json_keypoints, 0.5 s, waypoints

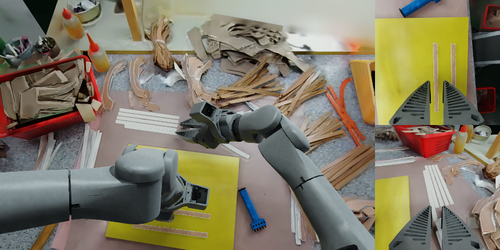R 703 60 34, 30 65 -70, 92 -38 4, 24. L 457 72 63, 0 0 -100, -99 10 0, 30. Camera 316 -8 834, 45 6 -89, 5 -100 -4
{"right": {"points": [667.1, -17.7, 118.4, 683.0, 68.1, 33.2, 723.2, 51.4, 34.9]}, "left": {"points": [456.9, 72.6, 182.6, 431.9, 74.8, 62.5, 482.0, 69.7, 62.6]}}

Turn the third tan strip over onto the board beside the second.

{"right": {"points": [665.4, -18.8, 110.3, 679.6, 68.1, 25.9, 720.1, 49.9, 25.5]}, "left": {"points": [457.7, 72.5, 182.6, 431.2, 75.0, 62.7, 483.1, 69.8, 62.5]}}
